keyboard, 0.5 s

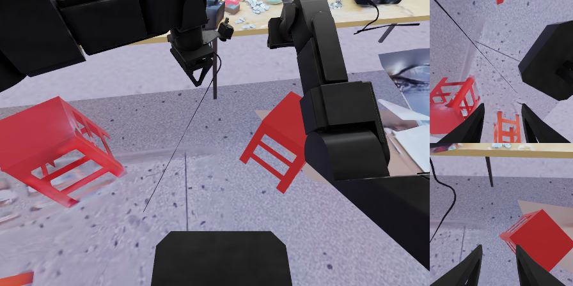R 186 359 558, -9 79 61, 99 0 15, 40. L -55 337 385, -1 100 0, 50 0 -87, 44. Base. Camera 479, 0 87 49, 100 0 0

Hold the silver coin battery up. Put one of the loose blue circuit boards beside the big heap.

R> x1 B 21 14 -1.4
